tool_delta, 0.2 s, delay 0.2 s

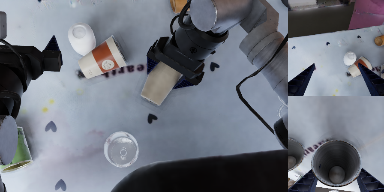R 45 857 260, -36 92 -14, 85 26 -45, 72. L -228 650 279, 4 58 81, 100 0 -6, 103. Camera 889, 0 97 24, 100 0 0

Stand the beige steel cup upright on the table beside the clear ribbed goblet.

R478496463505509483459
